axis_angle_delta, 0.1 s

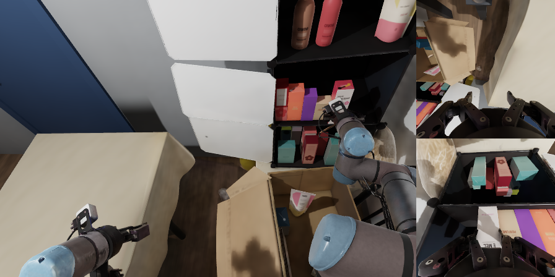R 839 -419 414, 85 -17 -50, 20 98 0, 51. L 377 316 590, 51 1 -86, -3 100 -1, 88. Camera 160 -42 1254, 59 15 -79, -1 -98 -20

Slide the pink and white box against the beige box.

right position: -0.2 0.0 0.0; rotation: 0.42 0.47 0.78 0.6; gripper: 6.3
